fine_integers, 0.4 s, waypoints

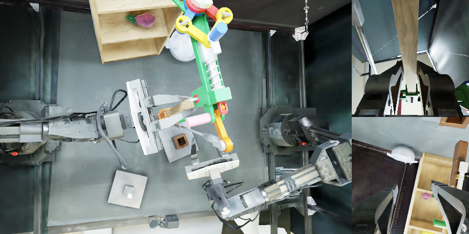R -23 -64 176, 82 5 -58, -25 93 -26, 47. L 49 58 414, 19 -84 51, 97 23 2, 14. Camera -4 200 850, 6 -26 -96, -1 -97 26
-2324,-6411,17639,-4278,21474,-1499,4748,4942,5758,41363,7011,8662,-11970,1426

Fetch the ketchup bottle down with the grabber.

-1611,3095,19421,-2356,16481,1007,4826,5117,5519,40844,7079,8749,-11903,0
